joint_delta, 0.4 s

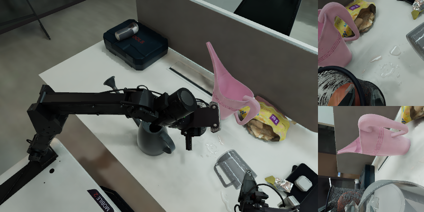R joints -23 81 37 37 -53 72, 400 -318 205, 85 51 -12, 1 -23 -97, 11. L joints -51 125 131 -42 -14 18, 427 -135 251, 66 -45 -61, -72 -60 -34, 16. Camera 134 -194 732, 43 36 -83, 66 -75 1

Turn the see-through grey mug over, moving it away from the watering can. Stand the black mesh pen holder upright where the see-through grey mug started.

R477509438668508672489 L524597549558571553484
